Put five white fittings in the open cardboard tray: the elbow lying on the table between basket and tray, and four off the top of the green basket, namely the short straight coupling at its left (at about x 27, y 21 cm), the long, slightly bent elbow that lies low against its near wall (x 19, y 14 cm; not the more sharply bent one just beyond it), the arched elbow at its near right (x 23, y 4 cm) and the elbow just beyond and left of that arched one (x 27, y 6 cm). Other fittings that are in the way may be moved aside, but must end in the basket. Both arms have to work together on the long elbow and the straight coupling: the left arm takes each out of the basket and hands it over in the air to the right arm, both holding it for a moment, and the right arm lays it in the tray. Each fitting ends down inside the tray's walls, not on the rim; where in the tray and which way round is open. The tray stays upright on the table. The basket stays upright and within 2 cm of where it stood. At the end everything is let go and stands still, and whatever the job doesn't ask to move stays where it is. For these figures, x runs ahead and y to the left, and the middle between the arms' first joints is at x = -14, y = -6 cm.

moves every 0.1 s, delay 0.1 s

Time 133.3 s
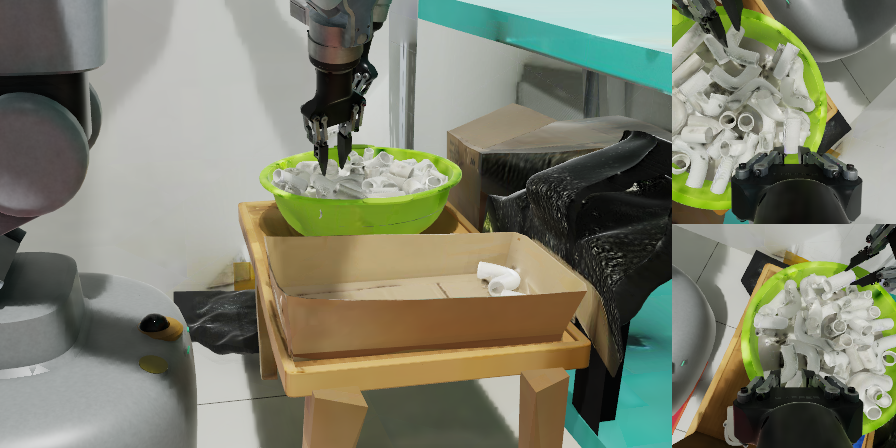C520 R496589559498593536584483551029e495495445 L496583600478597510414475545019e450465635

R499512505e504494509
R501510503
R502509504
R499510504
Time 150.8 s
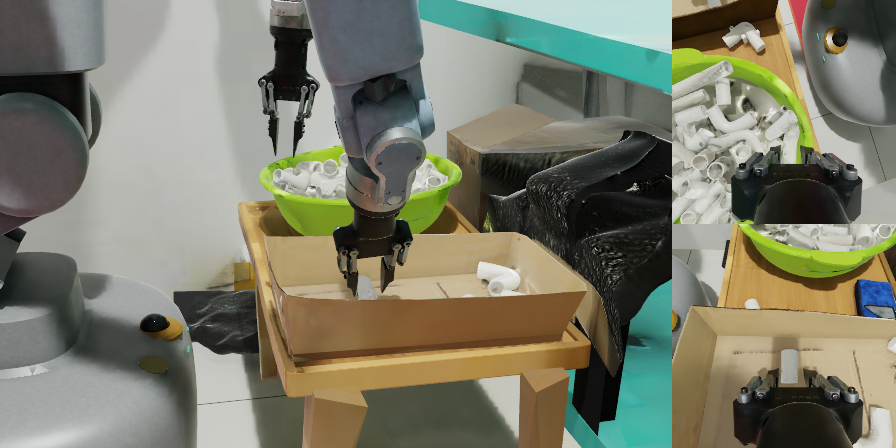C520 R508614506496586551598493518036e494467430 L477588578493599493401494509028e453439625

R500479499497497499500 L498508498
R500468497494494499500 L498507499
R501461500493493498500 L499506500
R500476501496496499500e495481496 L499505500e505499494
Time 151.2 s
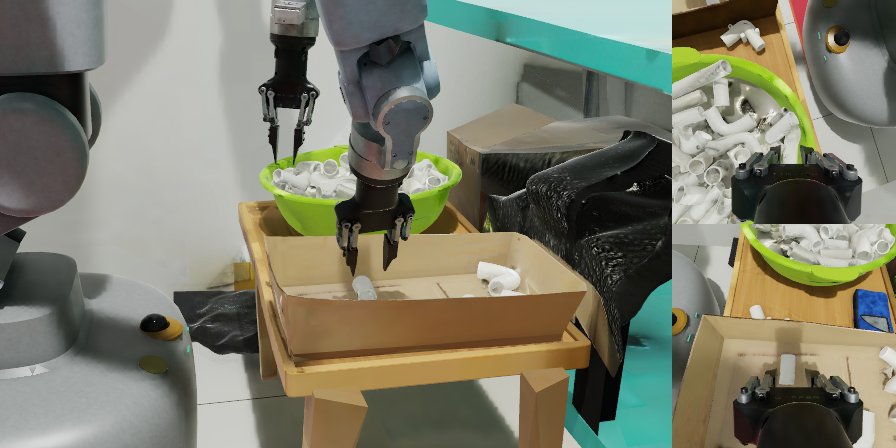C520 R509603506495589545597493525040e493458430 L477591577493599493401493509028e454441624

R496477503495495499500e495483496 L499505499e505498494
R495471501493493499500 L498505501
R497462507493491498500 L498506501
R490471514492491498500 L497508501
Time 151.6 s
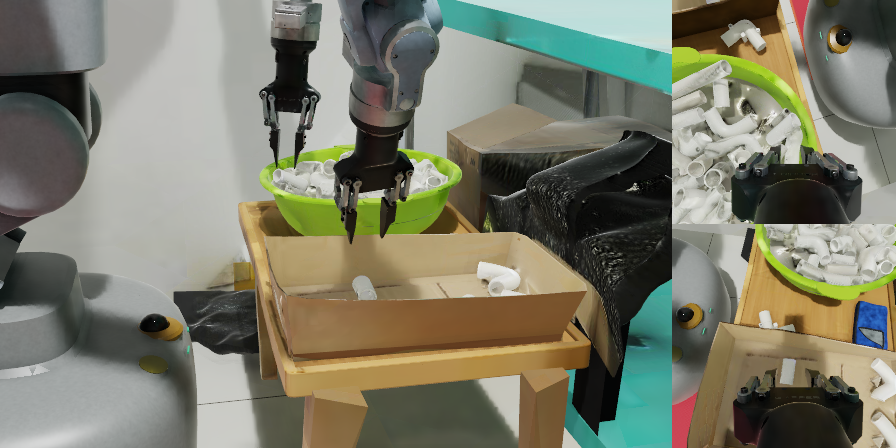C520 R507592507492593536594494535040e492448433 L478593577493599493401494509028e456442623

R481480522491490498500 L497508501
R479486523492491499500e505489524 L497507501
R479494523493492499500e507497524 L497506500
R477501526493492498500 L497507500
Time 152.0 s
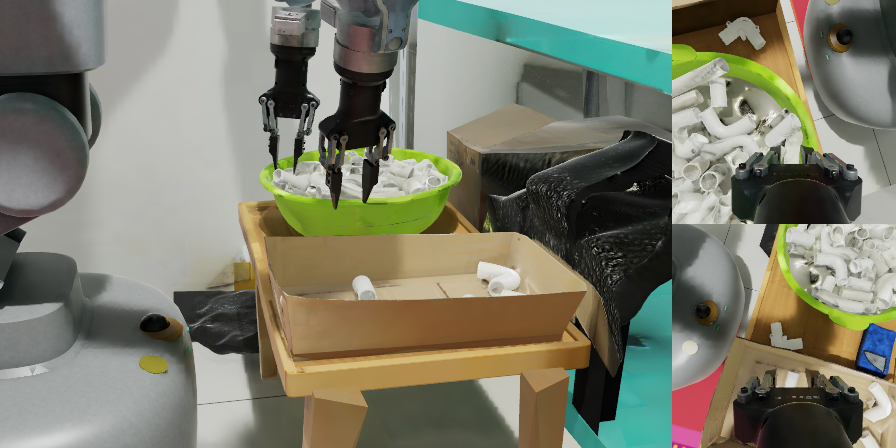C520 R502586514492597525589496545040e493442441 L477595577493599493401493509028e457443622

R472503529493491499500 L498507501
R483502517496495500500 L498505501e504499495
R487512513497497500500 L498505501e504499495
R487523513496497499500 L498505501
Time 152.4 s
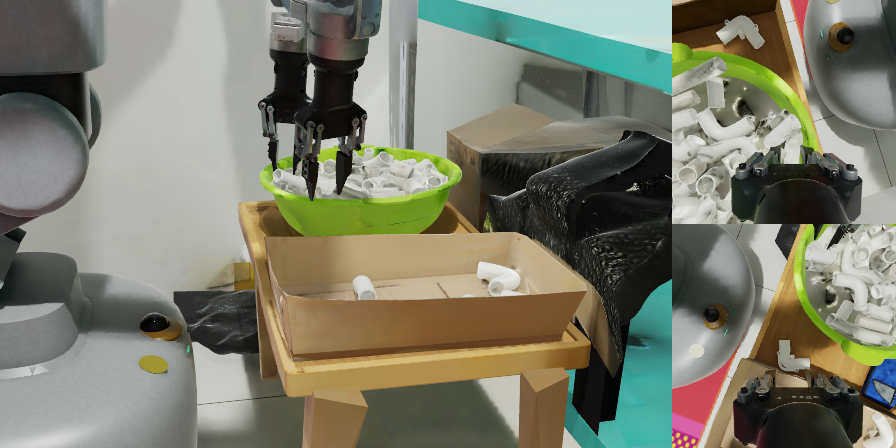C520 R494588523491598516585498553040e496443454 L477597577493599492401493509028e458444621

R483525518496496500500e510526524 L499506501
R491514509e505518510 L497505501
R497514504 L497505500
R500517501 L498506499
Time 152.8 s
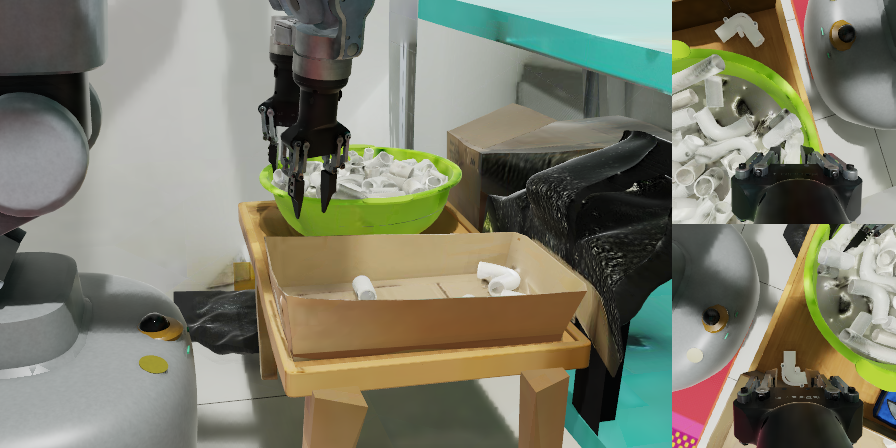C520 R489595528491599512582500557040e499450461 L477598577493599493401494509028e459445621

R499518500 L497507498
R499515500 L498506498
R500512500e502513498 L498505499
R499510499e502512496 L498504500
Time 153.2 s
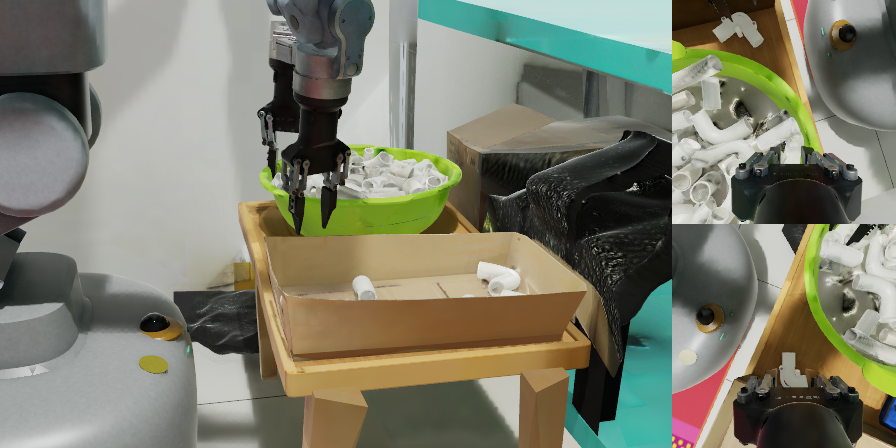C520 R489601528491599512582500557040e500455463 L477600576493599493401493509028e460446620

R500507499 L498503500
R501506499 L498503500
R501506500 L498503500
R500506500 L498503500e503499495
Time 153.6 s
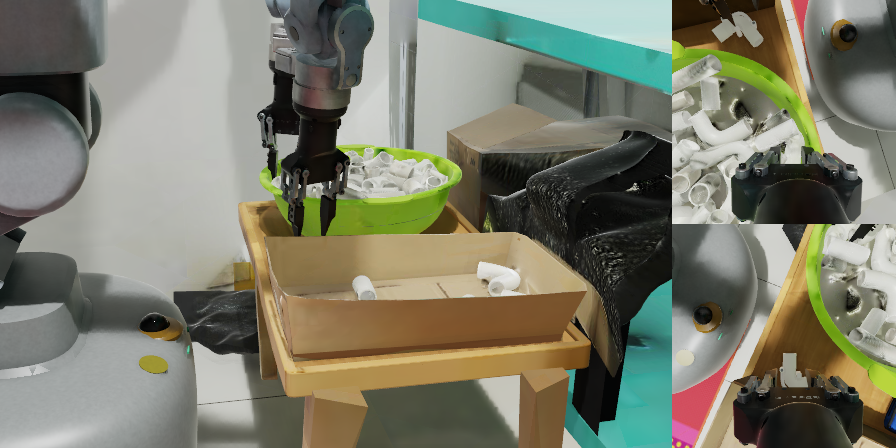C520 R489604528491599512583500556040e500458462 L477601576493599493401493509028e460447620

R499506500 L498503500e503499495
R500504499 L498502501
R500502498 L499501501
hold
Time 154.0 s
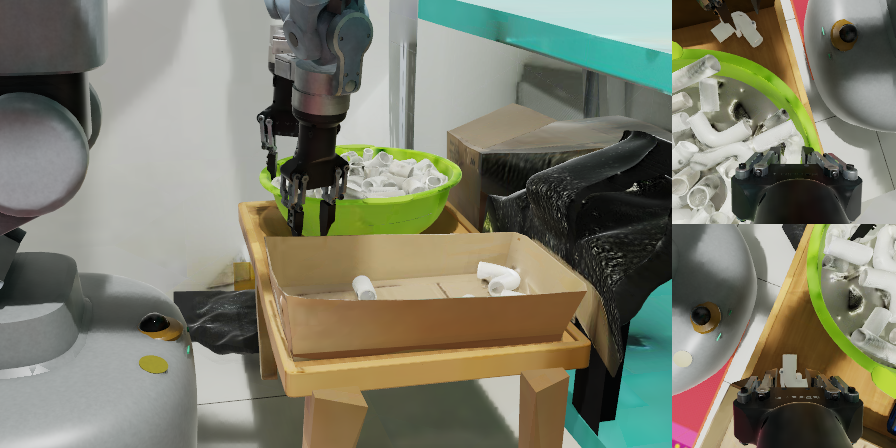C520 R489606529491599512583500556040e500460463 L477601575493599493401493509028e461447619

L499501501
L499501501
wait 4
R498509502500498500500
R496516504500497500500
